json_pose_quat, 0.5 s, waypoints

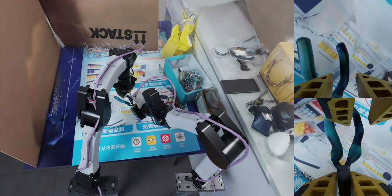R 332 46 96, 53 59 -61, 74 -67 -1, 14. L 402 88 114, -3 1 -100, 77 -63 -3, 27. Camera -114 12 837, 56 -3 -83, -4 -100 1
{"right": {"position": [0.332, 0.046, 0.096], "rotation": [0.184, -0.822, -0.360, -0.401], "gripper": 0.014}, "left": {"position": [0.402, 0.088, 0.114], "rotation": [0.012, -0.903, -0.429, 0.012], "gripper": 0.027}}

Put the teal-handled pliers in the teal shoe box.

{"right": {"position": [0.341, -0.013, 0.134], "rotation": [0.176, -0.825, -0.344, -0.413], "gripper": 0.000}, "left": {"position": [0.403, 0.109, 0.150], "rotation": [0.084, -0.900, -0.398, -0.156], "gripper": 0.028}}
